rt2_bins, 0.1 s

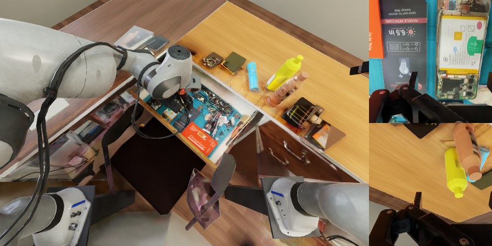R 350 -535 402, 50 1 -87, 2 100 1, 88. L 442 -6 47, 0 0 -100, 67 74 0, 88. Camera 83 5 734, 35 -5 -93, -4 -100 3

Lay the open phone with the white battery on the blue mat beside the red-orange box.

0 128 132 125 128 129 126 0 130 129 124 128 128 128 0
